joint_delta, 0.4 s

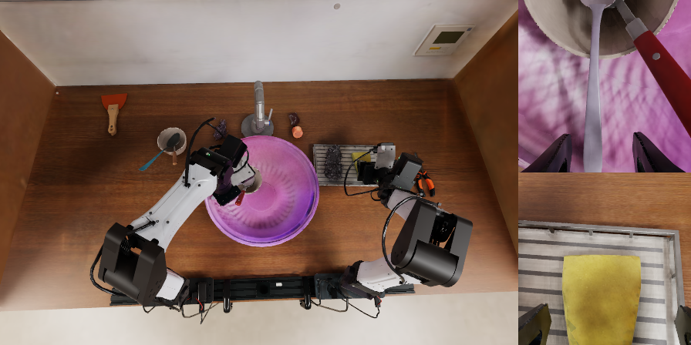R joints -25 97 38 13 -19 -20, 380 -370 58, 73 1 -68, 2 -100 1, 73. L joints -29 93 72 -64 -5 25, 273 114 120, 7 3 -100, -80 -59 -8, 38. Camera 28 25 915, 36 -2 -93, -3 -100 1

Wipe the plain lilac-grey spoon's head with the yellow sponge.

R508550487554508511493 L519501468542508523492
